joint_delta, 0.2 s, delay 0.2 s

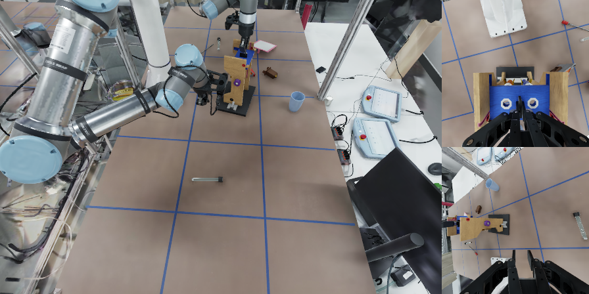R joints 62 -110 137 -58 141 71, 319 -418 346, 11 44 -89, -19 -87 -45, 31. L joints -38 -159 -88 -61 -116 -227, 473 -47 312, 0 0 -100, 25 97 0, 7. Camera 414 -1141 1008, -3 58 -82, 100 6 0

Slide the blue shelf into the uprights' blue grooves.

R500500500500500500499 L503504491504501497493
